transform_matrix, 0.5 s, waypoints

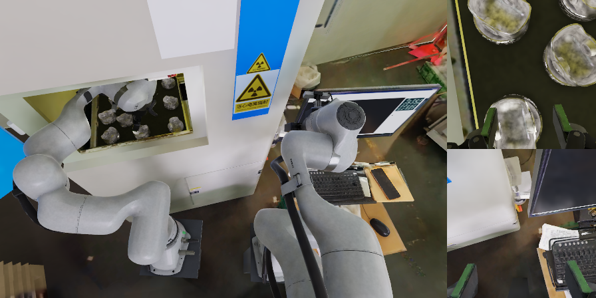R 349 -279 626, 46 1 -89, 3 -100 0, 86. L 493 453 392, -7 40 -91, 99 16 0, 58. Camera -154 7 1365, 48 0 -88, 5 -100 2
right matrix: 0.886 0.025 0.464 0.349 0.021 -1.000 0.015 -0.279 0.464 -0.003 -0.886 0.626; gripper: 0.086
left matrix: -0.143 0.987 -0.068 0.493 0.901 0.158 0.403 0.453 0.409 -0.004 -0.913 0.392; gripper: 0.058

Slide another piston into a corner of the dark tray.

left matrix: 0.357 0.896 0.265 0.478 0.692 -0.444 0.569 0.557 0.627 -0.019 -0.779 0.397; gripper: 0.025
